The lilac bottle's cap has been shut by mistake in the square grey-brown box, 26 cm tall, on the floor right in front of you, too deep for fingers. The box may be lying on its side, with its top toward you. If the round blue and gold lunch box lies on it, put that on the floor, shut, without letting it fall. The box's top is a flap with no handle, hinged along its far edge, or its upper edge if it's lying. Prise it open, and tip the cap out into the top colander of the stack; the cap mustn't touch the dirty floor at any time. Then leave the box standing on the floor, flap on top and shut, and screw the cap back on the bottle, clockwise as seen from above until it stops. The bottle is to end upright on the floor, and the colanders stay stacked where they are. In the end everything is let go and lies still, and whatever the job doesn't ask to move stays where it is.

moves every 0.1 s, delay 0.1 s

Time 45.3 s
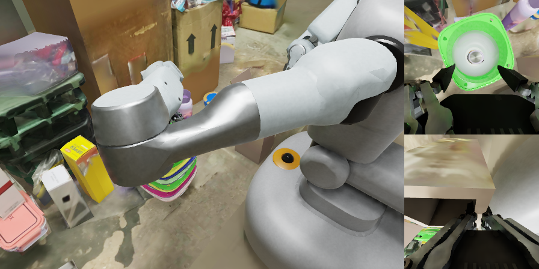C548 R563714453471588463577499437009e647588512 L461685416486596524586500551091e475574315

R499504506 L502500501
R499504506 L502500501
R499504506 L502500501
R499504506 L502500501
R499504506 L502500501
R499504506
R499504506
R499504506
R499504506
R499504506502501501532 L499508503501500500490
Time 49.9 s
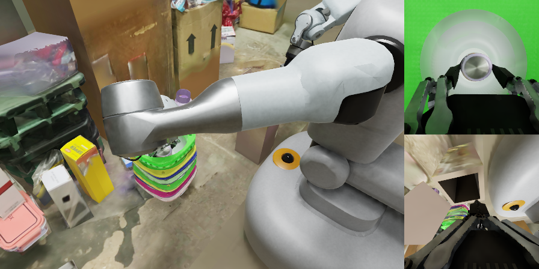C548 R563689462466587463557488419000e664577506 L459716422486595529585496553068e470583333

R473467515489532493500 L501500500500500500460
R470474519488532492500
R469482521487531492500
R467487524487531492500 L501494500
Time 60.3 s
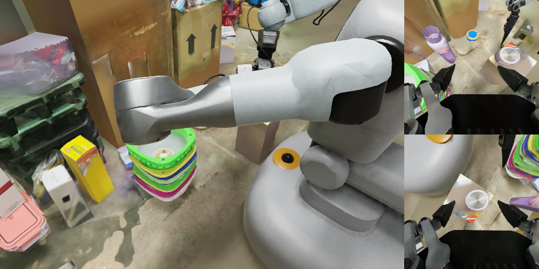C548 R550689467493592460402500518092e639589514 L523684453491576564599504510091e470591346

R499517500
R499514501
R499512500
R500511500
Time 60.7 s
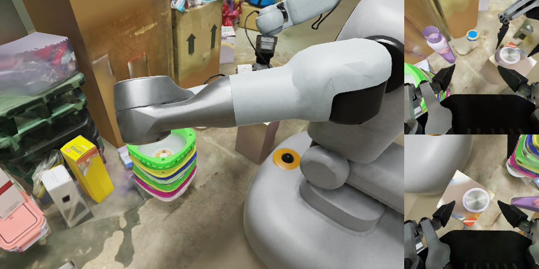C548 R549694467492592460402500518092e637591513 L523684453491576564599504510091e470591346

R500509500
R500506500
R500505499
R500507499
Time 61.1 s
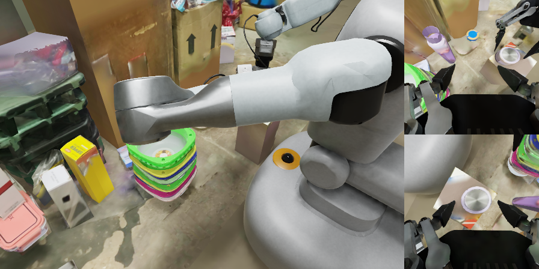C548 R548697467492592460402500518092e636592513 L523684453491576564599504510091e470591346

R500508500
R501506500
R500503500
hold
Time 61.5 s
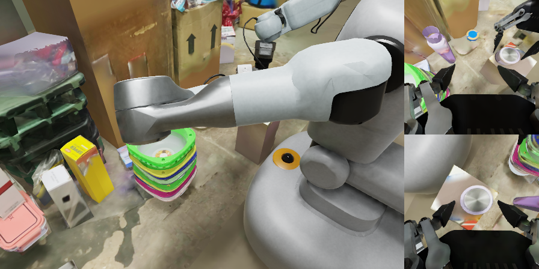C548 R548699467493592460402500518092e635593513 L523684453491576564599504510091e470592346

hold
hold
R500501499500500500460 L491506506503496500500
R501501499500500500460 L483511513506493500500
R501500500500500500460 L469522521510488502500
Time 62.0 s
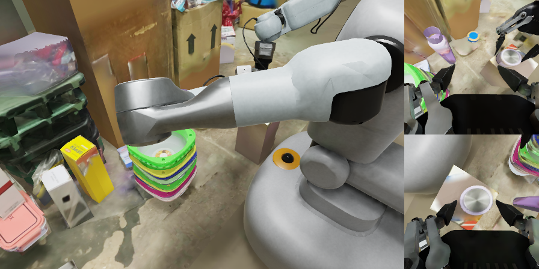C548 R548700467492591460402500518076e635593513 L521686455489574566599503513091e471594346

R500500500500500500460 L459528527512484503500
R500500500500500500460 L456537524512482503500e516547507
R500500500500500500460 L456538523513482504500e520550508
R499491501 L459544518512482505500
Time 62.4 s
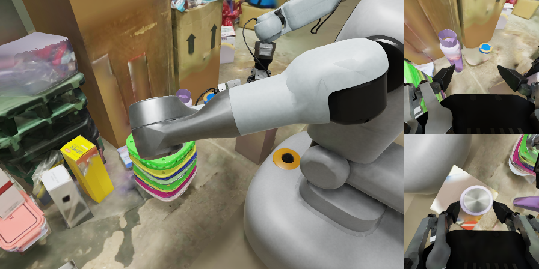C548 R548700467493591460402500518067e635593513 L508694464474562574595502532091e474606349

R497481503 L460545517511483506500
R481474512499503501490 L461549514510483506500
R466472521498506502490 L461551511510483507500e541552516
R451485531497509503490 L469542507507487506500e539544509
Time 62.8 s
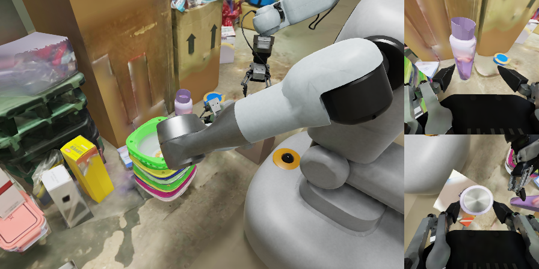C548 R544693469492591459402500520067e634592514 L493713473450545574583500556091e487627357

R444497536497511504490 L474534501505490504500
R442504539497512504490e471519497 L482514502503494503500
R442503538496513504490e470521495 L492505500
R442503537496513504490 L497499501e505506493
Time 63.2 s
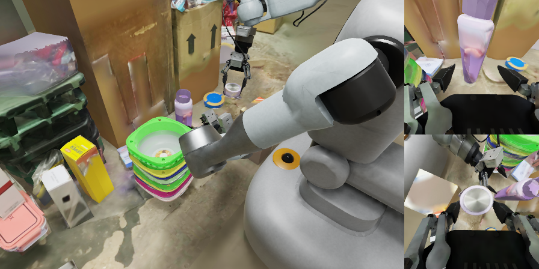C548 R523691482481588457406496534067e623596513 L486724474440538570576500565091e498638360

R442504538496512504490 L499499501e505507491
R442504538496512504490 L498501499
R443504539496513504490 L498500500
R455503532497511503490 L498499501
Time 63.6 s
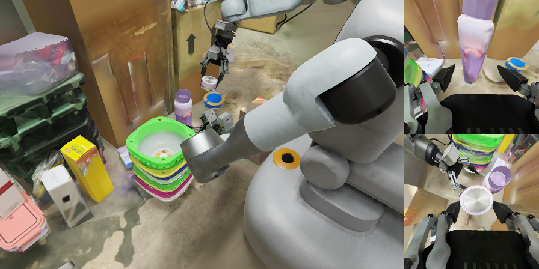C548 R499692495469584455413493548067e608601511 L486724474440538570576500565091e499640358

R467503525498508502490
R483501514499504501490e485508493 Le503504494
R494499506e495506496 Le503504494
L499501498
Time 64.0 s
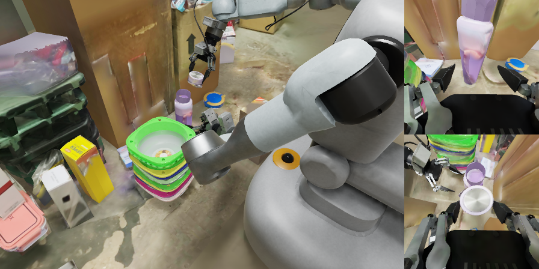C548 R488693503463582457417492556067e598604507 L485724475440538570576500565091e500641357

hold
hold
hold
hold
R493502489497501502506 L488505509
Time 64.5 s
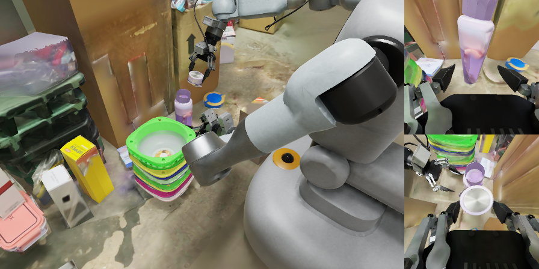C548 R488692503462582456418492556067e598605507 L485724474440538570576500565091e500641357

R486504479495502503500 L478511519
R490504481496501502500 L480507515
R489502482495501503500 L480507516e510507508
R485502479494501505500 L480512521e515509513
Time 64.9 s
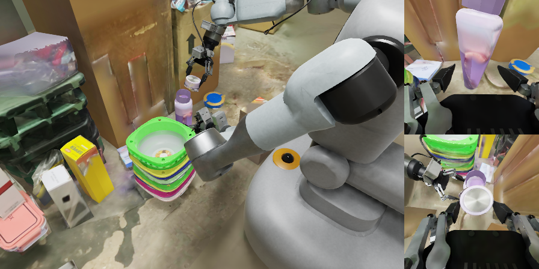C548 R484694497459578453419493558067e597608505 L479727480440538571576500565091e502642361

R490503482496501503500 L483509515
R491502485497501502500 L483509511
R488500485497501502500 L484510515
R488501483 L489505512
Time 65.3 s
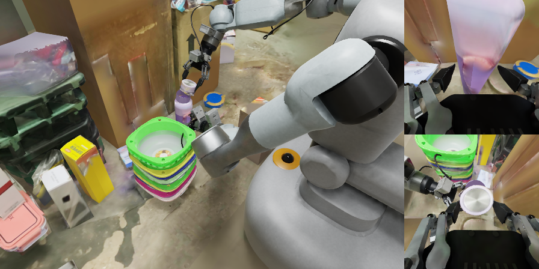C548 R480695490455574449420493560067e596611504 L474731487440538571576500565091e506644365

R490501486 L492501503
R493501492503500498500 L498501499e503503496
R495502493507500495500 Le503504496
R497502496510500493500
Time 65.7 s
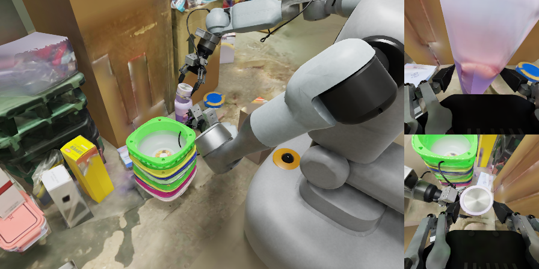C548 R476696486456576451421493560067e593611502 L472732488439537570576500565091e508645368

R499502496511500492500
R498506498509500494500
R497509497506500497500e492502495
R500509499503500498500e495505496
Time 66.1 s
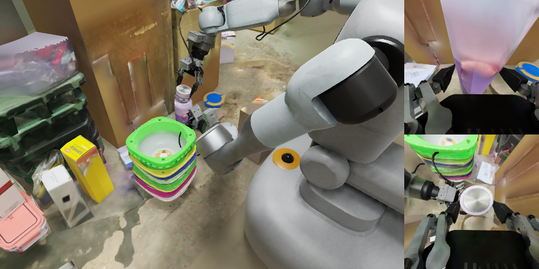C548 R476698485464585462420493560067e590608502 L472732488439538570576500565091e508645367

R499507499
R498507500
R499508500
R500508500
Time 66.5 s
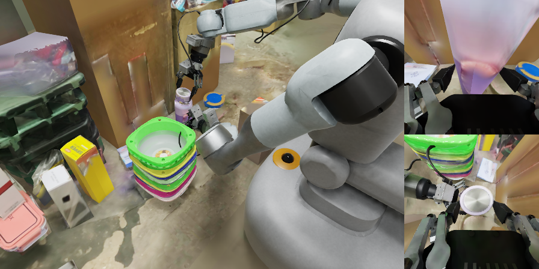C548 R475701485465586463420493560067e588610501 L472732488440538570576500565091e508645367

R500508500
R500507500
R501506500
R503506500 Le503503496
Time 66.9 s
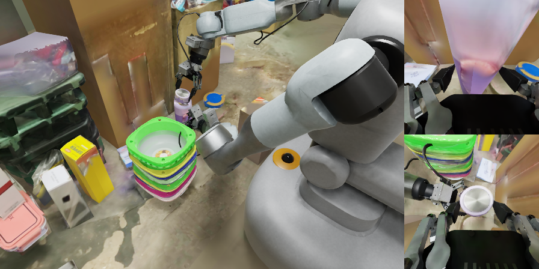C548 R474702485464586463420492560067e587611500 L472732488440538570576500565091e509645367

R504506500 Le503503496
R504506500
R504506500
R504506500
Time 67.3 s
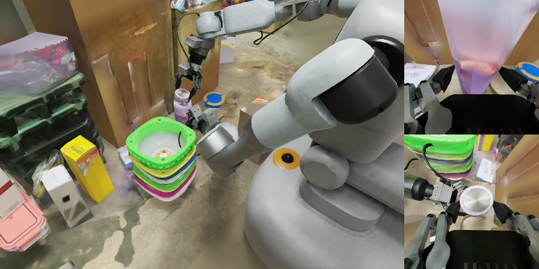C548 R474702485464586463420492560067e587611500 L472732488439538570576500565091e509646366

R504506500
R504506500
R504506500
R504506500
R504506500
R504506500
R504506500
R504504501 L499500500500500500494
R504502501 L499500499500500500494
R504502500 L499500499500500500488
R504502501 L499499500500500500488
R503502501 L501499501500500500488
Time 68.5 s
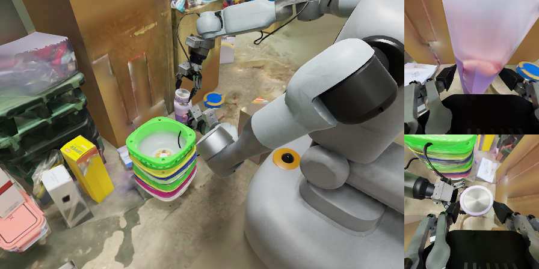C548 R474702485464586463420492560067e587611500 L471732488439538570576500565082e509646366

R503502501 L501499501500500500488
R502502501500504499500 L499499500500500500488
R502502501499508499500 L499499500500500500488
R502502500498513499500 L499499500500500500494
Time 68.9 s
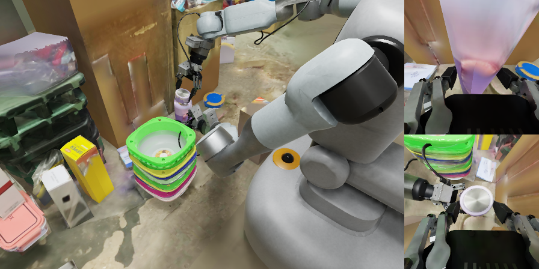C548 R474702485463586464423493563067e589611500 L472732488440538570576500565075e509646366

R502502500498517499500 L499499500500500500494
R502502500498517499500 L499499500500500500494
R503501500498517499500 L499499500500500500504
R503501500498517499500
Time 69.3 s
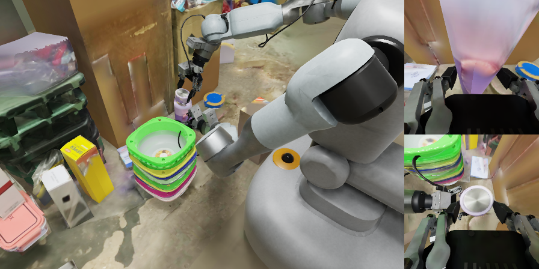C548 R474702485457586471439496579067e594615501 L472732488440538570576500565074e509646366

R502501500497517499500
R502501500497518499500
R502502500498518499500
R502501500498513499500e501476514
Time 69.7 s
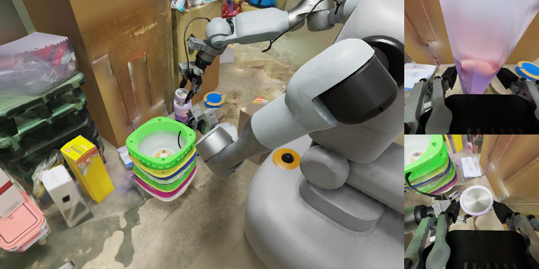C548 R474702485451585480462501593067e599620500 L471732488440538570576500565075e509646366

R505502502500508498500
R504502502501504499500
R504502502
R503502502
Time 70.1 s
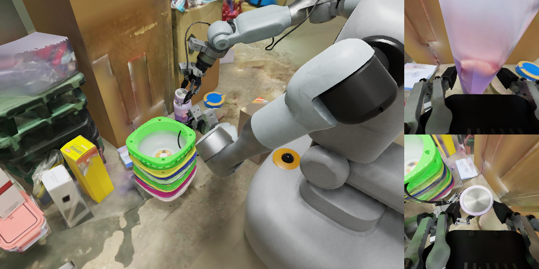C548 R474702485450585484472502596067e599614503 L471732488440538570576500565075e509646366

R503501502
R503501502
R503502502
R502502502
R502501502
R502501502
R502502502
R502502502
R502502502
R502501502
R502500502499507499490 L499500501501500500490
R502499502498513499490
R503500502498519498490
R503500502497525498490e500500500
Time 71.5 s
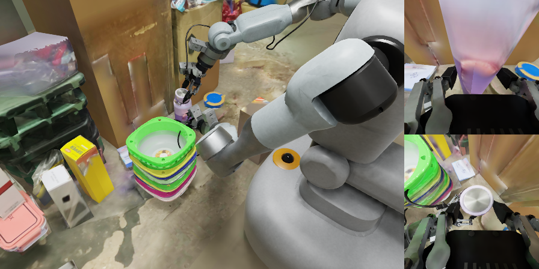C548 R474702486449585489486504599067e599612504 L471732489440537571576500565074e509646366

R502500501497527498490
R502500499497527498490 L499501497
R501500499496527499490 L498501497
R501500499496528499490e490510491 L498501497
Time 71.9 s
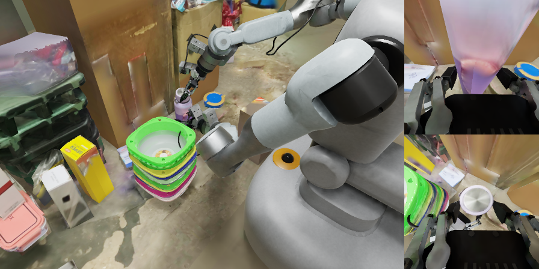C548 R475702486450587505525509596067e598617501 L472731489441537571577499564074e509646366

R501500500496528499490e485505491 L498501497
R501500500497527498490 L498501498
R500500500497522499490 L497502498
R500501500497516499490 L497502497
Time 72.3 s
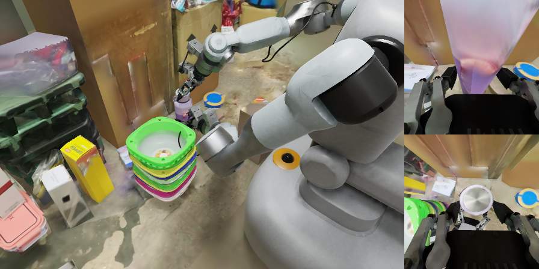C548 R475702486456588519560513579067e594622496 L472731489441537571577499564075e509646366

R501500501499508499490 L498502498
L498501498
L498501498
L498501498
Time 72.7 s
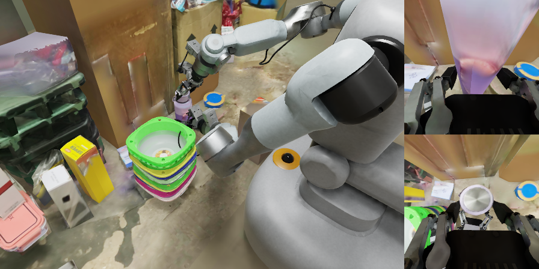C548 R475702486459589522568513573067e592624494 L472731489441537571577499564074e509646366

L498501498
L498502498
L498501498
L498501498
L498501498
L498501498
L497501498
L498501498
L498501498
R500500501499508500490 L498501498
R500499501498515499490 L498501498
R499499500497517499490 L497502498
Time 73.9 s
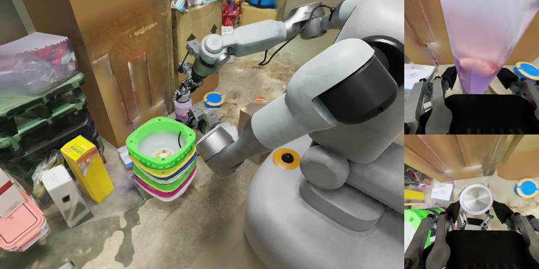C548 R476702486461589524573513567067e591624493 L472731489441537571577500564075e509646366

R499499502498516500490 L498501498
R499500504499509500490
R500500505
R500500506
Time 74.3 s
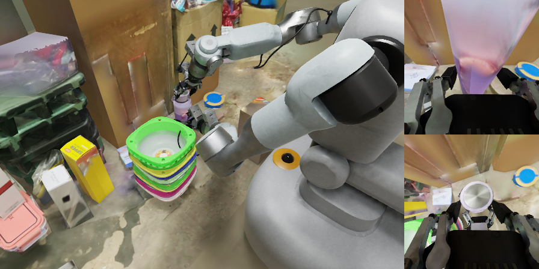C548 R475702485466590527583515554065e587627489 L471731489440537571576500564075e509646366

R500500505
R500499505
R500499505
R500500505
R500499505
R500499505
R500499506
R500499506
R500499506
R500499506
R500499506501501500528 L500501500500500500518
R500499505501501500528 L500501500500500500518
R499500502501500500523 L501499502499501501514
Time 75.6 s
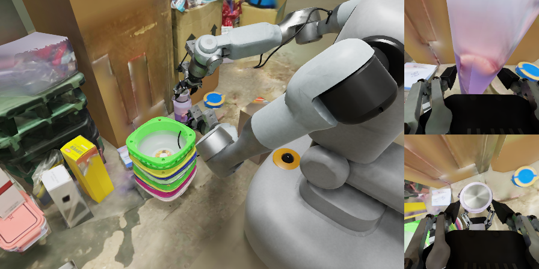C548 R476702487467590528584514553077e587627489 L470732487439538570575500566082e509646366

R497500495500499501508 L506498506500502500505
R497500494 L509497508
R497500493 L510498508
R497500493 L509498508
